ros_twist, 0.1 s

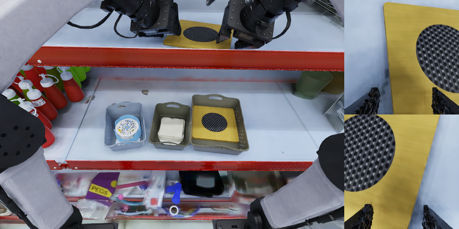R 348 -156 347, 59 20 -79, -6 -95 -29, 49. L 400 -14 348, 57 -52 -64, -45 -84 29, 53. Camera -82 -1 548, 68 -4 -73, -3 -100 2

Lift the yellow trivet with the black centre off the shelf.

right_twist: {linear: {x: 0.000, y: 0.000, z: 0.000}, angular: {x: 0.00, y: 0.00, z: 0.00}}
right_gripper: {position: 0.048}
left_twist: {linear: {x: 0.005, y: 0.004, z: -0.002}, angular: {x: 0.00, y: 0.00, z: 0.00}}
left_gripper: {position: 0.052}
